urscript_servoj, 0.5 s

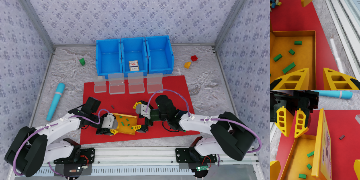R joints 44 76 23 24 -36 -25, 167 -2 103, 8 91 -40, 99 -4 10, 94. L joints -31 66 23 -24 48 61, 118 97 60, -14 -78 -61, -98 18 1, 18. Camera -169 -5 950, 50 0 -86, -1 -100 -1
servoj([0.7759, 1.3255, 0.4000, 0.4114, -0.6310, -0.4341]) # right
rq_move(0) # right
servoj([-0.5347, 1.1497, 0.3989, -0.4155, 0.8447, 1.0563]) # left
rq_move(206) # left

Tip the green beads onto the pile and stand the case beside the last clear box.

servoj([0.7427, 1.3481, 0.4526, 0.3636, -0.6531, -0.4532]) # right
servoj([-0.5952, 1.2854, 0.2917, -0.0995, 0.7992, 0.9559]) # left
rq_move(202) # left
